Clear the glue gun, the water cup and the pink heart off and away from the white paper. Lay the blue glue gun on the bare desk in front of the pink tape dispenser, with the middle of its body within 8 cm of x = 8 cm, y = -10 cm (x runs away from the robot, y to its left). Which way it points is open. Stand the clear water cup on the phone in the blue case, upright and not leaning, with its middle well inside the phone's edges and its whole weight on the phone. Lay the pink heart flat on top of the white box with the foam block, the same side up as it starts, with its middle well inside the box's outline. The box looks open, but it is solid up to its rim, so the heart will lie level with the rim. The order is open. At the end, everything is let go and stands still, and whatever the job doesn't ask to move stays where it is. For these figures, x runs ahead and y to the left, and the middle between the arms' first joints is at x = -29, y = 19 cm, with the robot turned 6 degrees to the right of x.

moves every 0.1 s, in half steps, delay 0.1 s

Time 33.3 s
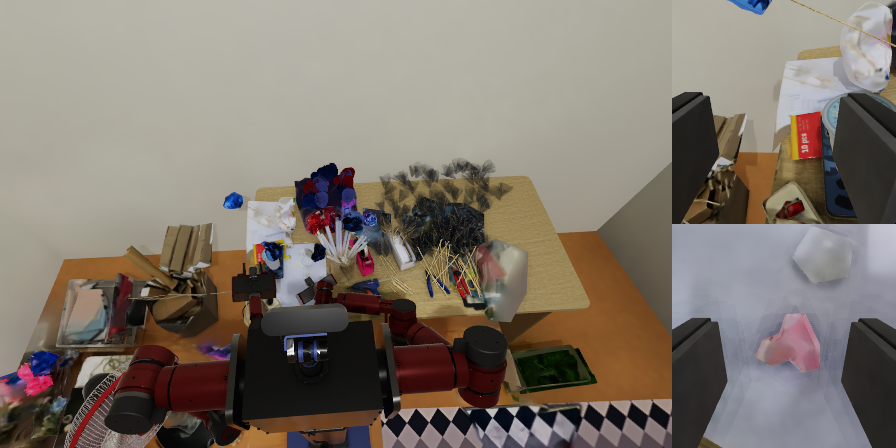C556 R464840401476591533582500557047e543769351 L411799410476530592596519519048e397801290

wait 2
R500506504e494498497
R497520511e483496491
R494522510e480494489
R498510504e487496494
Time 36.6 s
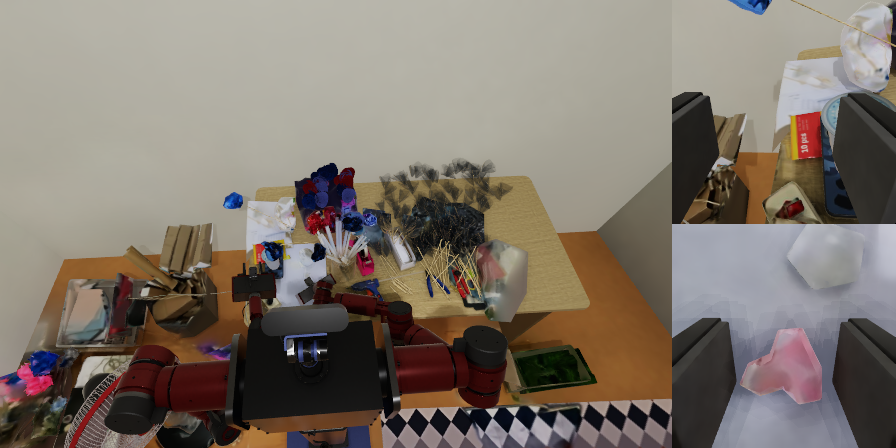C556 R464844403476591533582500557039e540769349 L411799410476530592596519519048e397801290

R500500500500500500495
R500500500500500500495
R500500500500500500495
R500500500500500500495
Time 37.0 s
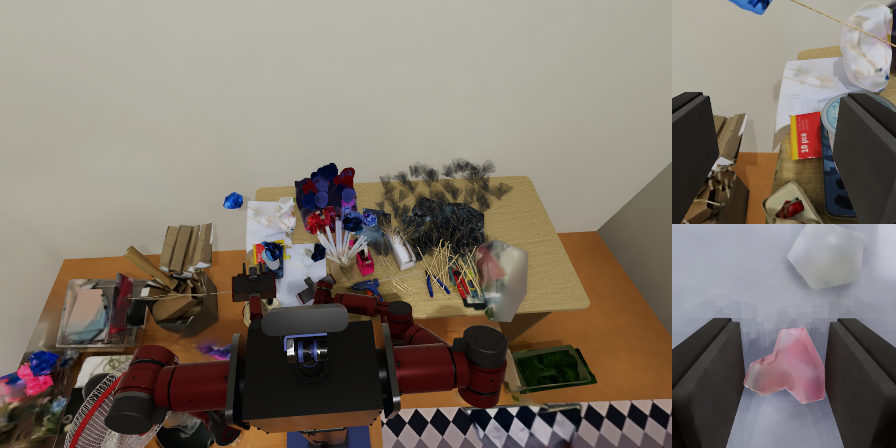C556 R464844403476591533582500557031e540769349 L411799410476530592596519519048e397801290

R500500500500500500495
R500500500500500500495
R514464480500500500509
R530430460
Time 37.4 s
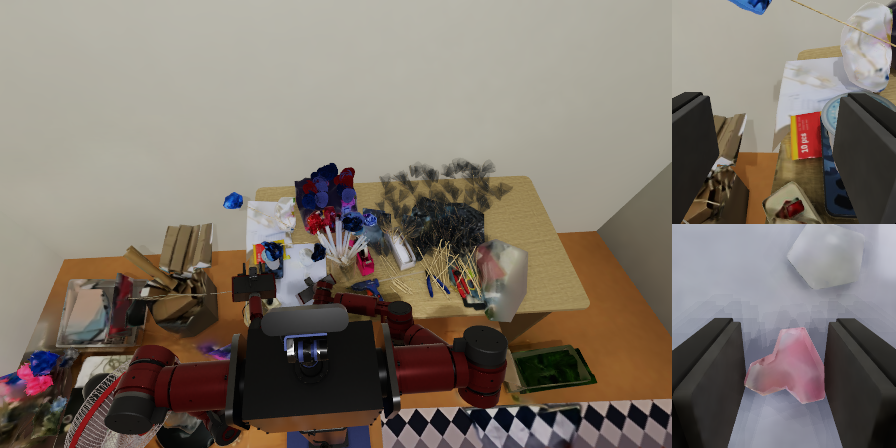C556 R464843402476591533582500557031e541769350 L411799410476530592596519519048e397801290

R520458479
R503492498
hold
hold
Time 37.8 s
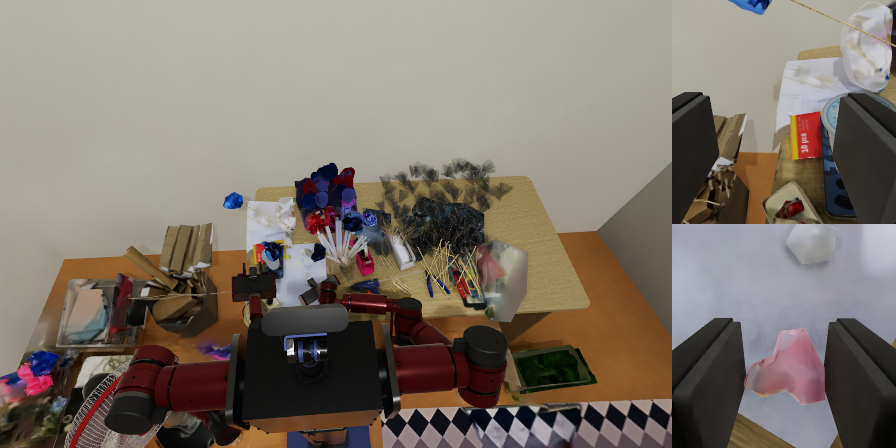C556 R467836398476591533582500557031e549771353 L411799410476530592596519519048e397801290

R506498499e505502501
R526490497497502499500e522508506
R550482495493506500500e541512511
R569470495493506500500e558516513
R586458501493508500500e569518511
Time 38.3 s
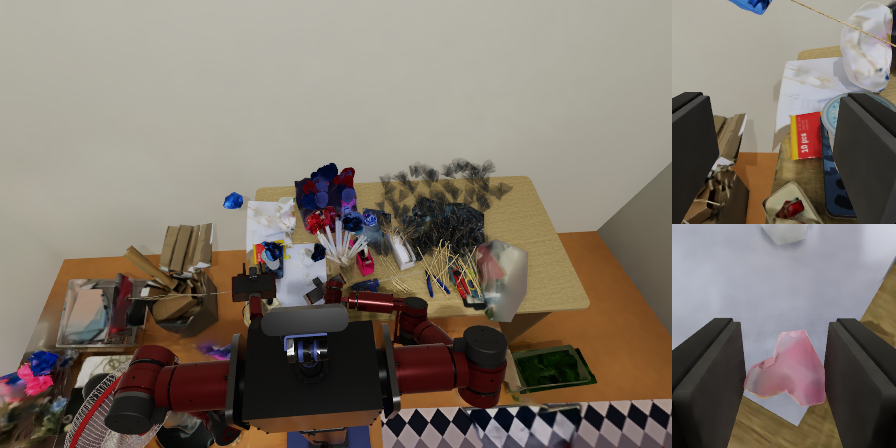C556 R473833397477592531583501556031e553773354 L411799410476530592596519519048e397801290

R598448506496510500500e576518507
R602444509500510500500e576516505
R595448508503508501500e568512502
R578458508503508501500e555510499
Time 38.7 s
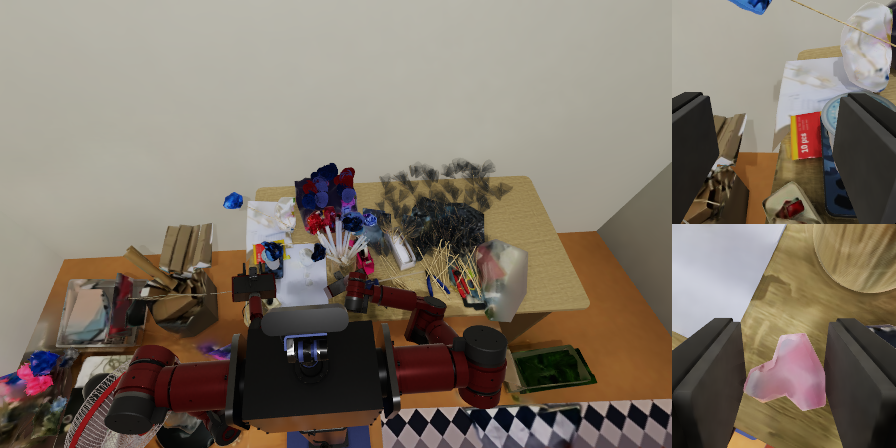C556 R496821397480593531587502550031e569776356 L411799410476530592596519519048e397801290

R550476506e531506498
R517492502e513502499
hold
hold
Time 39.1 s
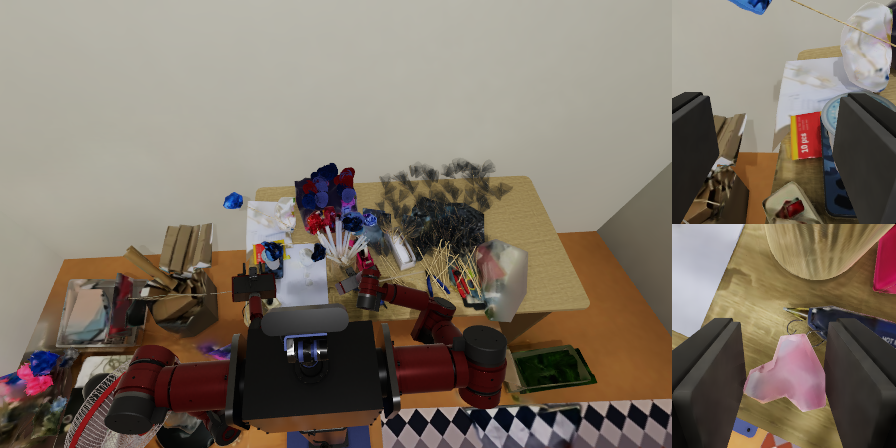C556 R504816398481593532588502547031e576777356 L411799410476530592596519519048e397801290

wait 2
R512504514500504500500e505498501
R542514554499512498500e522494506
R584526599501524497500e539488512
R626530631501534497500e556484514
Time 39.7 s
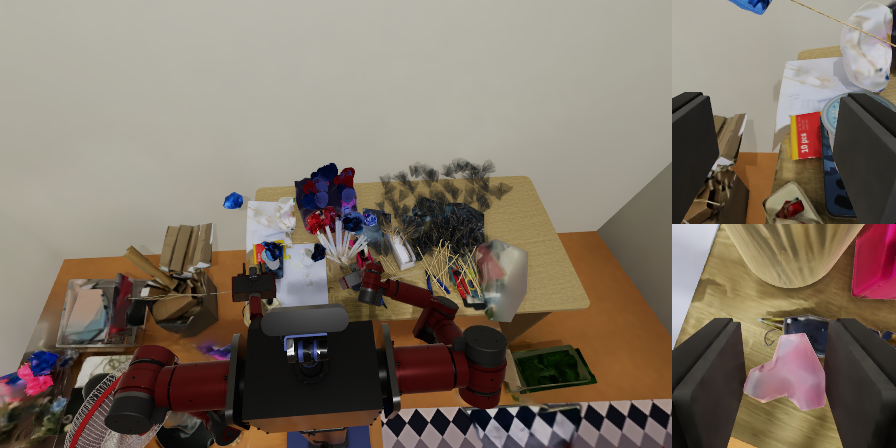C556 R511819407483593533591502541031e580776357 L411799410476530592596519519048e397801290

R660528643501538497500e563478513
R678520638504540500500e565478509
R678514617506538499500e560478505
R650506585506530499500e546482504
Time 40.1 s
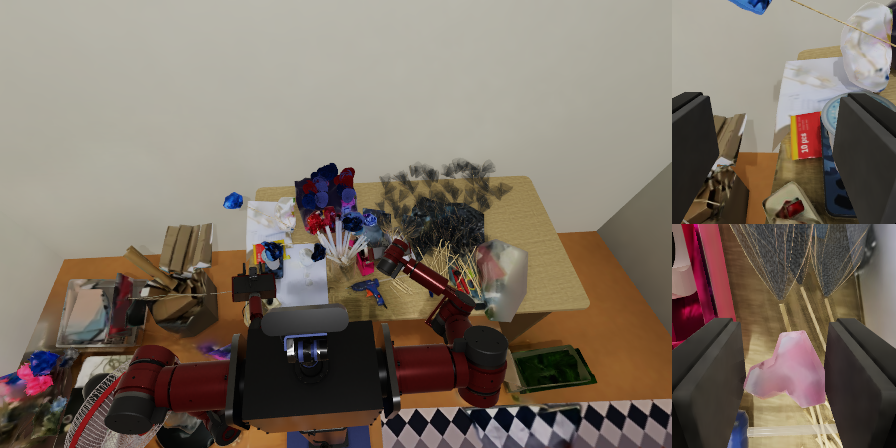C556 R544824436494592538599501515031e592772359 L411799410476530592596519519048e397801290

R597500548504518500500e529488502
R538500518500506500500e510494501
R506500503
hold
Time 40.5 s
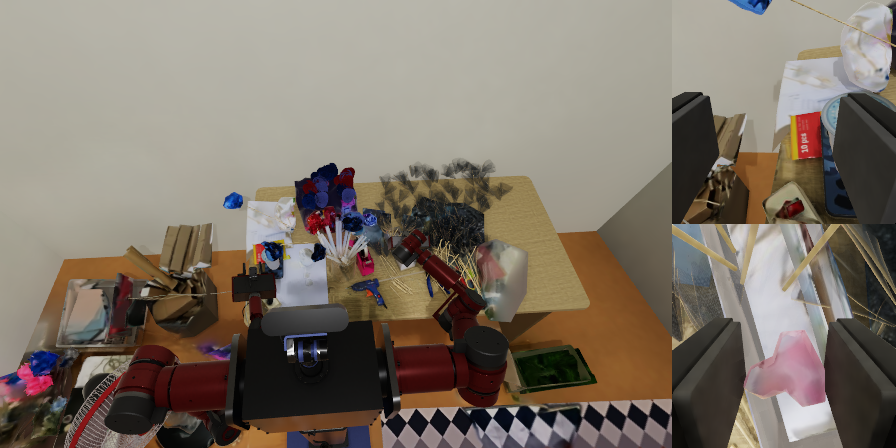C556 R561824445498591541600501503031e598770360 L411799410476530592596519519048e397801290

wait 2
R504512500
R507524500
R506520499
R503510498
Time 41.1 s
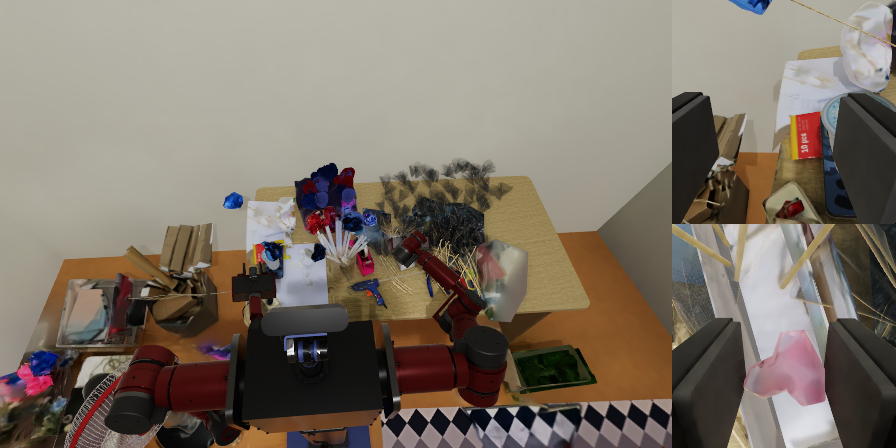C556 R562827445498591541600501503031e598771359 L411799410476530592596519519048e397801290

R502508499
R502506499500500500516
R502502499500500500516
hold
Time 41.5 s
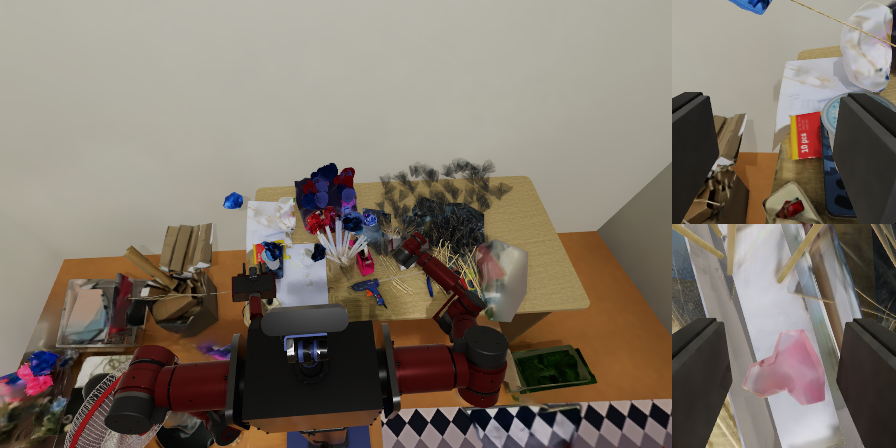C556 R562828445498591540600501503045e598771359 L411799410476530592596519519048e397801290

hold
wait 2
R500476491
R501450481
R501440465502500499516
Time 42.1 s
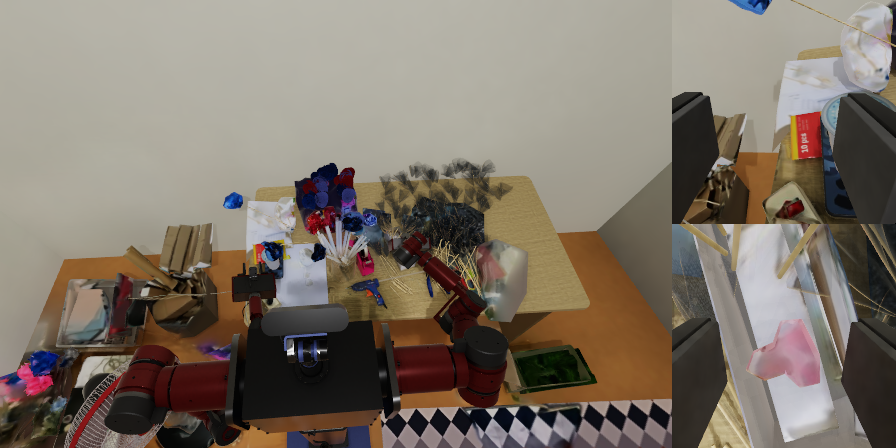C556 R562825443498592540600500504047e599771358 L411799410476530592596519519048e397801290

R501442449500500500516e518512483
R499468470e506512487
R497494495
hold
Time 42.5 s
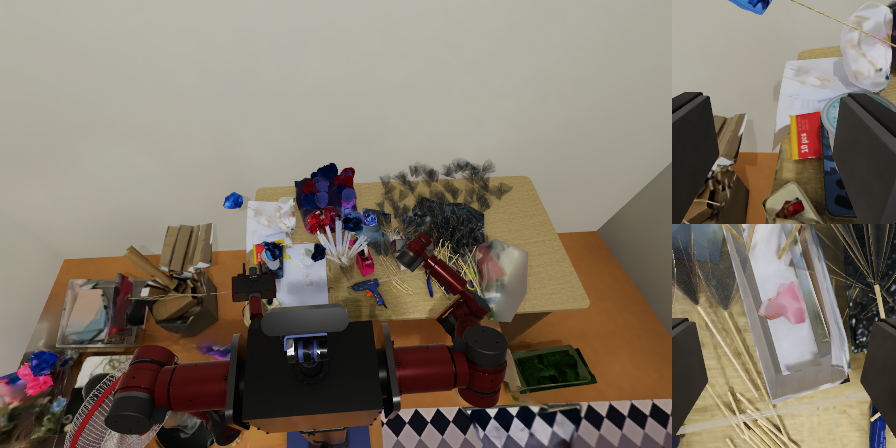C556 R562816436498592540600500503063e602772357 L411799410476530592596519519048e397801290

hold
hold
hold
hold
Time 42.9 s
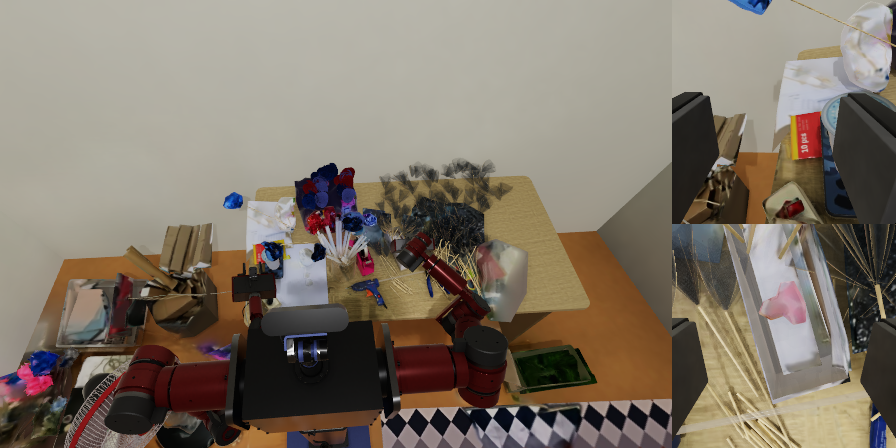C556 R562816436498592540600500504063e602772357 L411799410476530592596519519048e397801290

hold
hold
hold
hold
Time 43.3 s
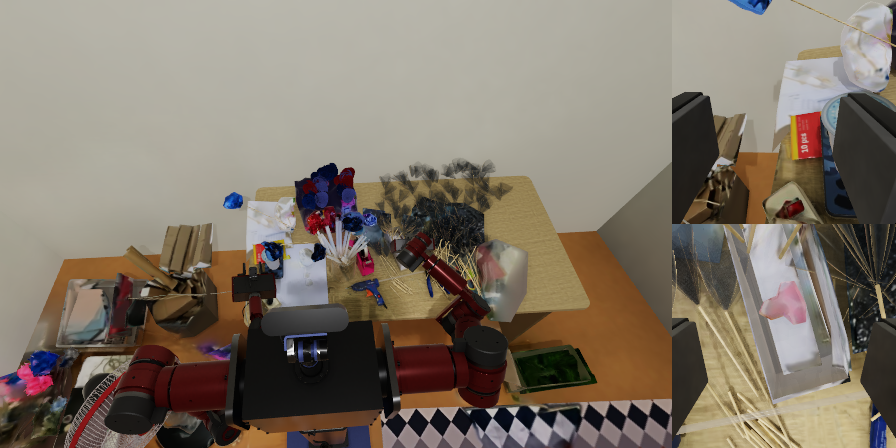C556 R562816436498592540600500504063e602772357 L411799410476530592596519519048e397801290

hold
hold
hold
hold
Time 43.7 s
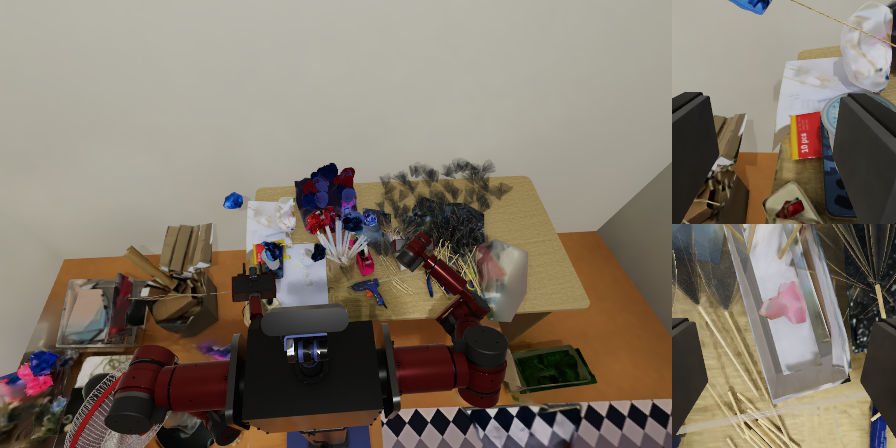C556 R562816436498592540600500504063e602772357 L411799410476530592596519519048e397801290

done
